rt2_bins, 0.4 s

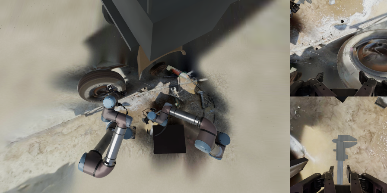R 177 247 33, 0 0 -100, 80 60 0, 34. L 370 545 416, 49 1 -87, -3 100 -1, 88. Camera 90 299 1480, 22 1 -97, 5 -100 0

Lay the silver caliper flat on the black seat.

0 128 128 114 128 128 127 156 128 128 128 128 128 128 0
